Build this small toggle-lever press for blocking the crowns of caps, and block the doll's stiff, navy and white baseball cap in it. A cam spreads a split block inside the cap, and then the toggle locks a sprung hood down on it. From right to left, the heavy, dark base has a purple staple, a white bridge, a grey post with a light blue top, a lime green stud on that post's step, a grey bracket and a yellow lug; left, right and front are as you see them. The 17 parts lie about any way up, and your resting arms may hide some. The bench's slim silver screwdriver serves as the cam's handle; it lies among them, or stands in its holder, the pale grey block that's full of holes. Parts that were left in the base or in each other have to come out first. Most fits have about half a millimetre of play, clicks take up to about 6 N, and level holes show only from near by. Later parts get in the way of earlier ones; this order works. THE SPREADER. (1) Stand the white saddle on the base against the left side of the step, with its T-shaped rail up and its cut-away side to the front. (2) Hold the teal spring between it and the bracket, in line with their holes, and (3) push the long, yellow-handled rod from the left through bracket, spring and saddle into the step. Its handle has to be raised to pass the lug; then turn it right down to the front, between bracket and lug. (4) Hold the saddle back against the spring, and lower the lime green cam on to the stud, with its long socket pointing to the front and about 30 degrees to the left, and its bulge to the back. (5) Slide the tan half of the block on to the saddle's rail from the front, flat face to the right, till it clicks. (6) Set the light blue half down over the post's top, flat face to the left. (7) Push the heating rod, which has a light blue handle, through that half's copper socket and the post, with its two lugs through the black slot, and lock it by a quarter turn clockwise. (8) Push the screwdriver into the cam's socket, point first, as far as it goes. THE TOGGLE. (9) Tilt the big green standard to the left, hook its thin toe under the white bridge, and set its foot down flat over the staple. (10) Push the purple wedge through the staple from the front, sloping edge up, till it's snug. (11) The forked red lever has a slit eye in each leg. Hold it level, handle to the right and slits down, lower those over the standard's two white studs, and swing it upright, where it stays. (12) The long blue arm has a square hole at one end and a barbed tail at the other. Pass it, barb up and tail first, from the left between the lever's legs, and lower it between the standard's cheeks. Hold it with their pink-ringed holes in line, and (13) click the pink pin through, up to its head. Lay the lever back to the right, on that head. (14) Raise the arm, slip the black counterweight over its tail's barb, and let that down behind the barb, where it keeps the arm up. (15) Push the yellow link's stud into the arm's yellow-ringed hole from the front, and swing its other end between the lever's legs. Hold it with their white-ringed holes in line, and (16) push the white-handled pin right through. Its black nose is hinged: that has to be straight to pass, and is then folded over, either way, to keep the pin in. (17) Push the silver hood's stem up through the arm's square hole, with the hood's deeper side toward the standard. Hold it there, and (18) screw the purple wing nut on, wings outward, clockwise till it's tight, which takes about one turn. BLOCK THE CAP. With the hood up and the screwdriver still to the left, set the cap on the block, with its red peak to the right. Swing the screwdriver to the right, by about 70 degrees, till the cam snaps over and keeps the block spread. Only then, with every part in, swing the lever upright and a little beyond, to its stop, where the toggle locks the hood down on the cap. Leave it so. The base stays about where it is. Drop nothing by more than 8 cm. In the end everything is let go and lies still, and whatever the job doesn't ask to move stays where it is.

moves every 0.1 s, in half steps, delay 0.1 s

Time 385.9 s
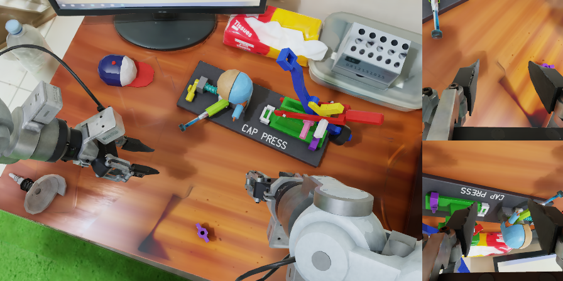C572 R524677290487587548401487497049e605566222 L474680299570571499527472408049e354602245

R459540441510478498500 L443508498508518514500
R455542443513476499500e502542516 L439508495508520514500
R460542445509478501500e502542514 L445508497507516512500
R462544444509480501500 L445508497508518514500
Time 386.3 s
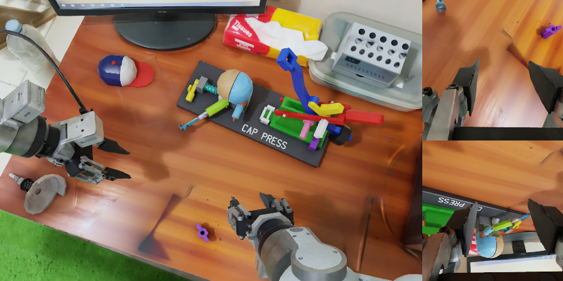C572 R516684280480582554403489480049e605572225 L462682298562578494517479404049e352597243

R461542447514476498500 L437510493509522516500
R465540447510480498500 L449508497507516512500
R468542448510478498500 L446510496506518515500
R462544451514472498500 L436510492508524519500
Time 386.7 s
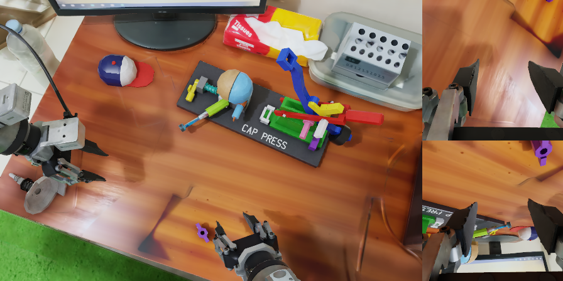C572 R510689274473576559406493466049e604579229 L452684297553584491507485401049e352593242

R475540456507480497500 L452504498507516512500
R479542459507484497500e489548520 L456504499506516510500
R469546461513480499500e486564523 L446508494508522514500
R474550457506484500500 L454506497507518512500
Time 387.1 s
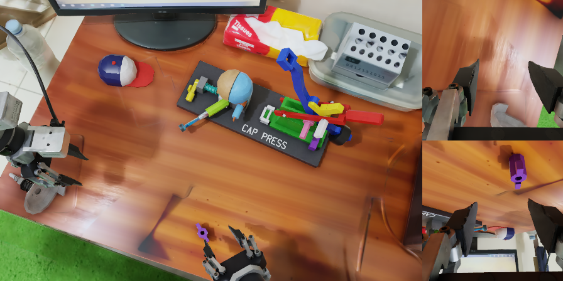C572 R503697265463570561414499450049e601587234 L439686295541591489492492401049e351590240

R490528476501492497500 L450506494508518514500
R500508494 L439508493509526518500
R499502498 L435510490511528521500
L440510490511528521500
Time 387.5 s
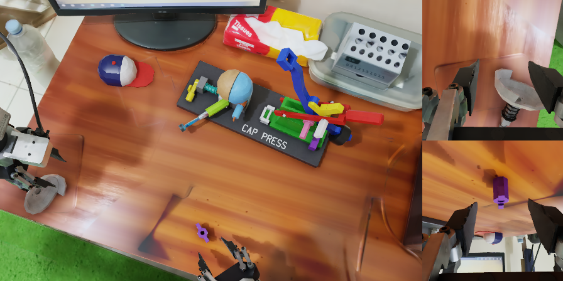C572 R502700262462570560415500447049e599592236 L428688295529595490479496402049e351586239

L445508488510530520500
L452508489508526519500
L470506491505518511500
L477504492503512507500
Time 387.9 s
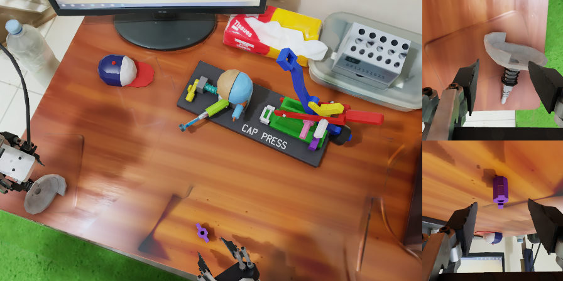C572 R501700262462570560415500447049e599592236 L417690294514599493461499408049e350583237

L474504495503510507500
L478504494502510506500
L482504494502508506500
L482504494502506506500
